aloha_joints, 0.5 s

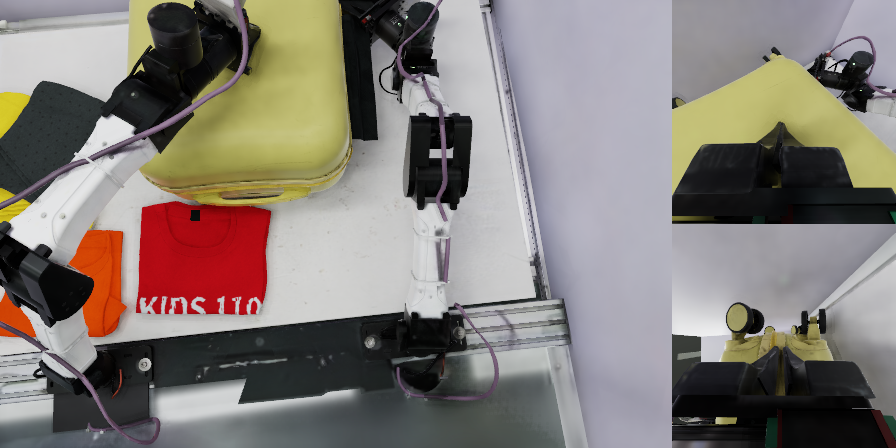R joints -6 155 115 37 -43 89, 669 -229 110, 79 61 -3, -4 0 -100, 6. L joints -36 125 118 -10 0 0, 525 -71 256, 78 -55 -29, -58 -82 0, 0. Camera 66 -159 885, 20 -2 -98, -10 -100 0
[-0.630, 2.185, 2.056, -0.169, -0.004, -0.008, 0.00, -0.103, 2.702, 2.001, 0.640, -0.749, 1.559, 0.07]

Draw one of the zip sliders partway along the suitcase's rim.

[-0.630, 2.185, 2.056, -0.179, 0.006, -0.008, 0.00, -0.134, 2.572, 1.725, 0.795, -0.696, 1.561, 0.09]
